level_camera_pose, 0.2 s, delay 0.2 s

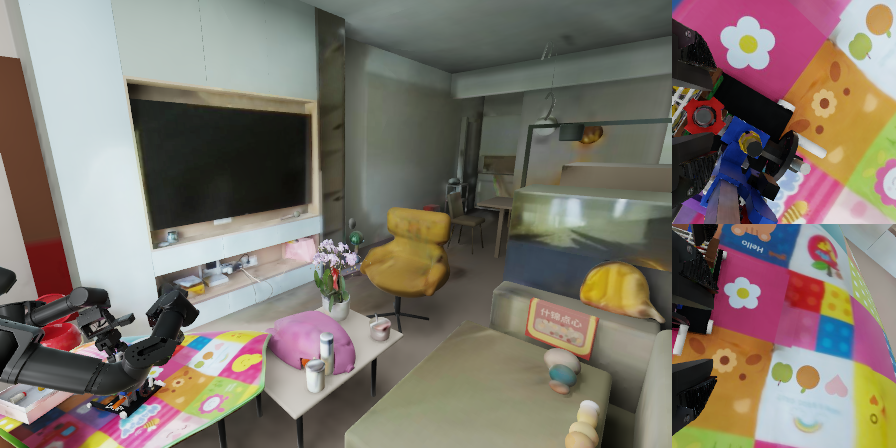R -687 782 1136, -20 86 47, 95 29 -12, 46. L -875 889 1117, 36 93 6, 23 -3 -97, 39. Camera 1021, 0 24 97, 100 0 0
R328696534480586547595529488046 L281722529536593506523497403039

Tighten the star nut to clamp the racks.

L282723528536593504525495403040
